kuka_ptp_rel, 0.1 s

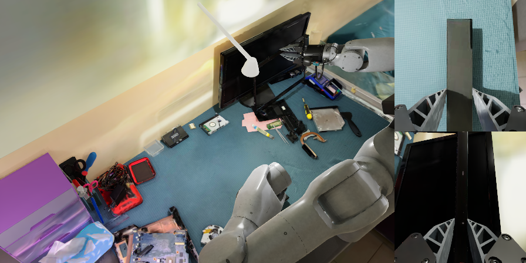R joints 11 -20 -34 -99 5 -5 -12, 575 -212 284, 83 51 -22, 24 3 97, 16. L joints 73 -12 -28 -138 -5 51 -37, 180 175 35, 6 -18 -98, -100 -4 -5, 36. Camera -87 632 1063, 52 -35 -78, -56 -83 0

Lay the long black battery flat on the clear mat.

R: GRIP(0.0)
L: PTP_REL {A1 0.41, A2 -0.22, A3 0.33, A4 0.25, A5 0.24, A6 -0.11, A7 0.49}
L: GRIP(0.0)
